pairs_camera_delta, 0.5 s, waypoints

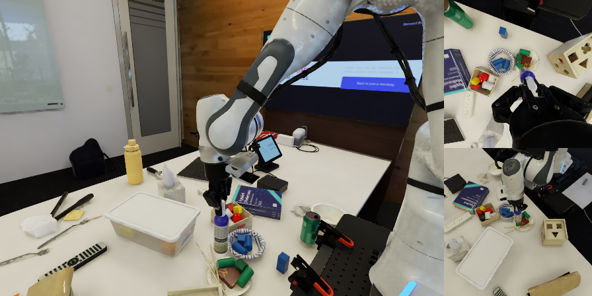R -4 191 673, 7 96 27, -49 27 -83, 24. Camera 642, 3 -94 -34

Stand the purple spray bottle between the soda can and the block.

position x=+96 y=-15 z=+19 rotation rx=+0.3 ry=+4.7 rz=+2.3 grip=-24
